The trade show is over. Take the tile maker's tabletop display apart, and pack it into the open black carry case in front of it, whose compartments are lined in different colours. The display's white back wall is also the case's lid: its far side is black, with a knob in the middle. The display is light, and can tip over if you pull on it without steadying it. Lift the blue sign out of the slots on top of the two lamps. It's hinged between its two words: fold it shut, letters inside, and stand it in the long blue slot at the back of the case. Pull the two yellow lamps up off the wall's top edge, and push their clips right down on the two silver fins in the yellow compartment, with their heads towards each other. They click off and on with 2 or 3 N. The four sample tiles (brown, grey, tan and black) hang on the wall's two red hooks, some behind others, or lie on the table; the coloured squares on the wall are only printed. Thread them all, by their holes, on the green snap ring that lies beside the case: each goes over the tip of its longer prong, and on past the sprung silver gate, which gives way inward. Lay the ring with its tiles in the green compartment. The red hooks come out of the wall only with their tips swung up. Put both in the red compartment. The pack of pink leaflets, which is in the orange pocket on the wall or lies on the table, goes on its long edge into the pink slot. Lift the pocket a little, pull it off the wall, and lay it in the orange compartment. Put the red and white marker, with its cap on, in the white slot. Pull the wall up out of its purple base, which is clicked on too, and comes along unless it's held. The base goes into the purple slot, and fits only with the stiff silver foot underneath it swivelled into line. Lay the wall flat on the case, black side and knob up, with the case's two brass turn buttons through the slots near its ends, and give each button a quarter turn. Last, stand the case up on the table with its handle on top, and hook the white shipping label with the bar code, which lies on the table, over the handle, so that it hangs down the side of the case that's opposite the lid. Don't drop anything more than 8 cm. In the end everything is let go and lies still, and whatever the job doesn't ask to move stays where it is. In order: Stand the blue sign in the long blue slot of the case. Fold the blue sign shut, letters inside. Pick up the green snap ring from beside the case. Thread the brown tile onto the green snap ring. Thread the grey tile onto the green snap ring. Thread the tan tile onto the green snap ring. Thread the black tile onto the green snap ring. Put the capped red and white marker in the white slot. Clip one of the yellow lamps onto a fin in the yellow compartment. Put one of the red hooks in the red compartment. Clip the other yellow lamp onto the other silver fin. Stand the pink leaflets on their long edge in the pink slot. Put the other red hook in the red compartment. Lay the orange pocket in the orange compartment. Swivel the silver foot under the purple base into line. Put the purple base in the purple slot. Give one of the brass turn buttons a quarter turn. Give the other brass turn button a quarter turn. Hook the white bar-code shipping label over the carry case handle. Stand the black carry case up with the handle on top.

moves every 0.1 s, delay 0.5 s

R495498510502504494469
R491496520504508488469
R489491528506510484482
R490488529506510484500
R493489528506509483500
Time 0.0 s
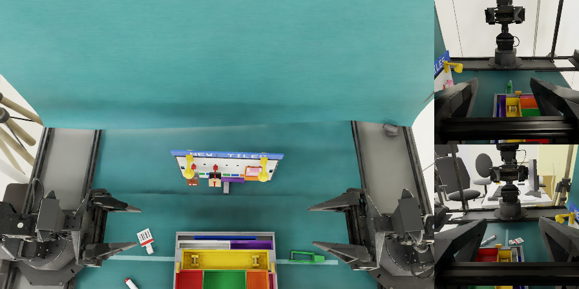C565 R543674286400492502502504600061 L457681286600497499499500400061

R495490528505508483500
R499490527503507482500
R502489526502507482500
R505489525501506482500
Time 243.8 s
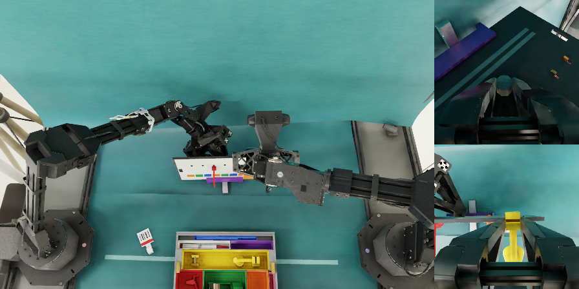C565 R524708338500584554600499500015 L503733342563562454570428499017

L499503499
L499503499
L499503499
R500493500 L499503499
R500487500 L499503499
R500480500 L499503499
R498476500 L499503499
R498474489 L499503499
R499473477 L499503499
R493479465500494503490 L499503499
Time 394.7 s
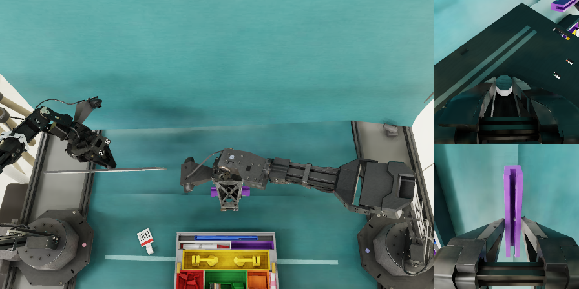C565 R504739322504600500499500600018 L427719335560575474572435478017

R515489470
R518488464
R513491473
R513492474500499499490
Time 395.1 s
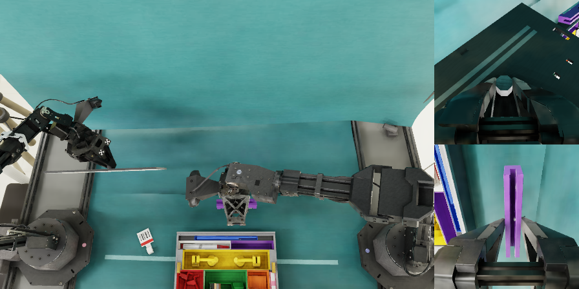C565 R509736312505600500499500600018 L427719335560575474572435478017

R514493474
R515492473500501498490
R513493474
R511495483
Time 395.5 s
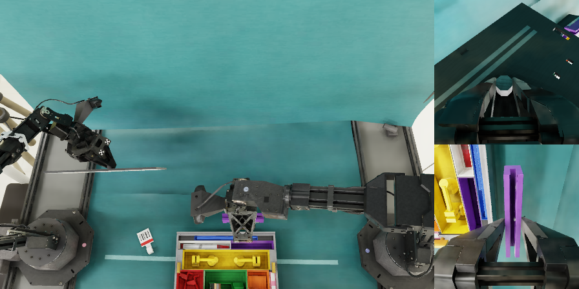C565 R513733301506600500499500600018 L427719335560575474572435478017

R508502491
R505508497
R505510498
R504510498
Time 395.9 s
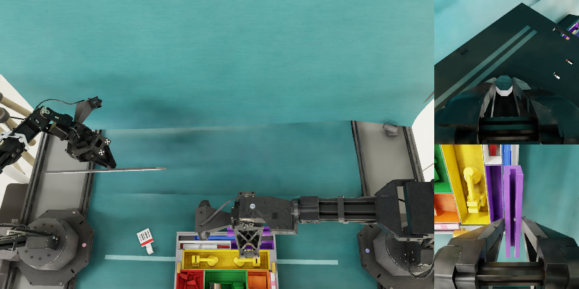C565 R516732292508600500500500600018 L427719335560575474572435478017

R505511497
R505511497
R505512498
R505513498
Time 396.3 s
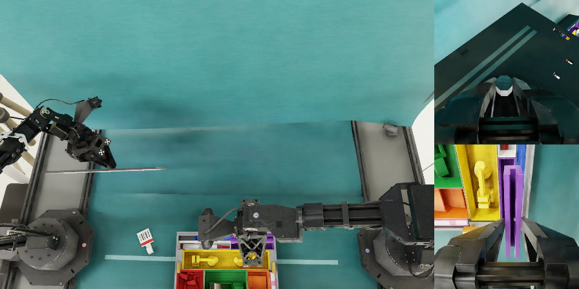C565 R517733290507600500500500600018 L427719335560575474572435478017

R504510499
R504508499
R505507499
R504506499
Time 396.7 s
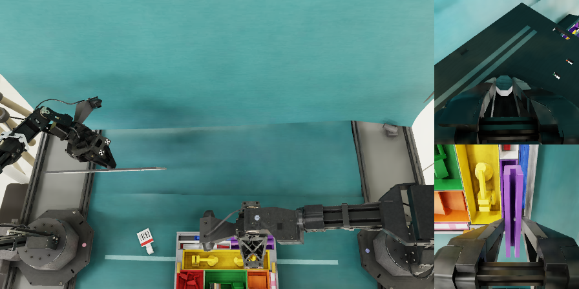C565 R518735289506600500500500600018 L427719335560575474572435478017

R504506500
R504506499
R504504500
R502503500
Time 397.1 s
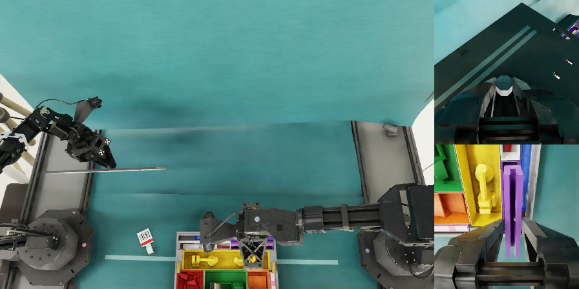C565 R518736289506600500500500600018 L427719335560575474572435478017

hold
hold
hold
hold
hold
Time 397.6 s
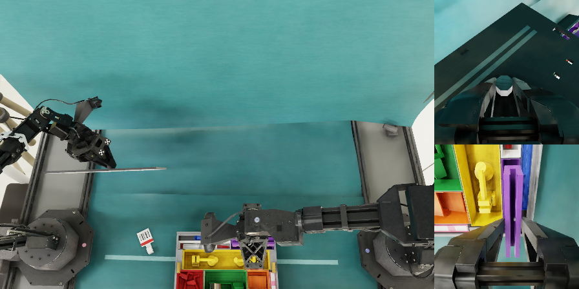C565 R519737289508600500500500600018 L427719335560575474572435478017

R501500500
R501501498500499498490
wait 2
R497499499
R497498500
R497498501
R497498500
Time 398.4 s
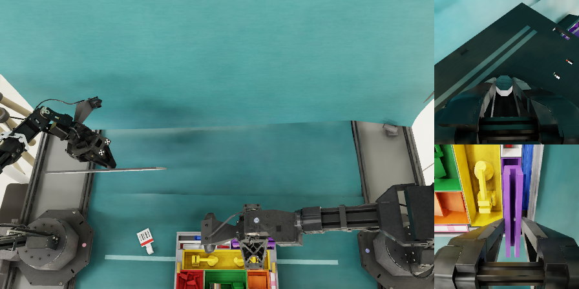C565 R519738289510599500500500600018 L427719335560575474572435478017

R498498500
hold
hold
hold
hold
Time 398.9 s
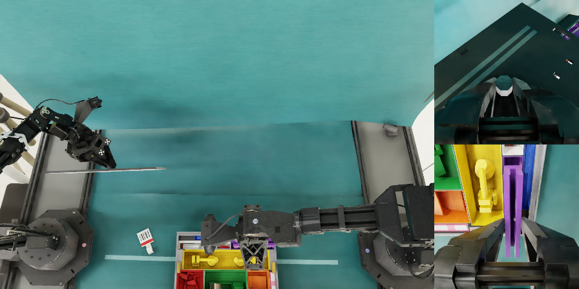C565 R519738289510600500500500600018 L427719335560575474572435478017

R500501500
R500501500
R500501500
hold
R500503500
R500506501
R500507500
R500507500
R500508501
R501508501
R501508500
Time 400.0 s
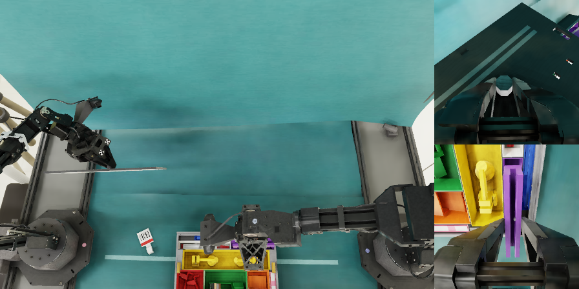C565 R519738289510600500500500600018 L427719335560575474572435478017

R502508500
R502510500
R503511500
R503510500
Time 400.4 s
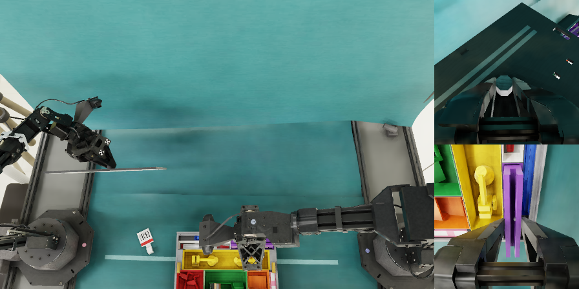C565 R518740289509600500500500600018 L427719335560575474572435478017

R503510500
R503511501
R503510500
R504510500
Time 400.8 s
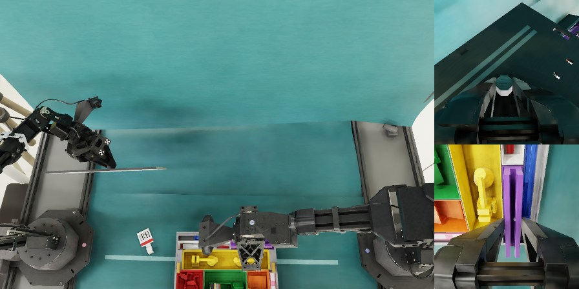C565 R518742289509600500500500600018 L427719335560575474572435478017

R504511500
R504510500
R504507500
R504505500
